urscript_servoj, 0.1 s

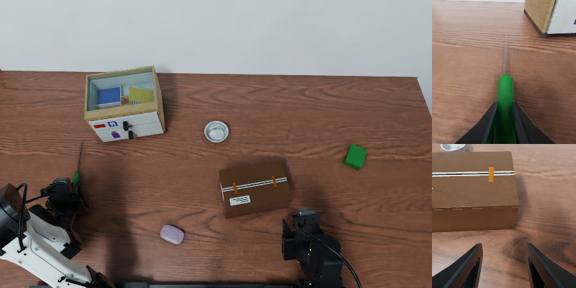R joints 4 1 10 -45 -4 -4, 184 -230 103, 81 11 -58, 15 -99 2, 44. L joints 44 126 17 81 36 16, 308 424 12, 92 10 -37, 11 -99 0, 15. Camera 18 -35 879, 46 1 -89, 2 -100 -1
servoj([0.0696, 0.0185, 0.1815, -0.7867, -0.0625, -0.0734]) # right
rq_move(130) # right
servoj([0.7741, 2.1911, 0.2977, 1.4073, 0.6328, 0.2782]) # left
rq_move(212) # left

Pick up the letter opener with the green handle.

servoj([0.0938, 0.0852, 0.2243, -0.7577, -0.0784, -0.0766]) # right
rq_move(131) # right
servoj([0.7733, 2.0963, 0.2874, 1.3188, 0.6300, 0.2850]) # left
rq_move(255) # left
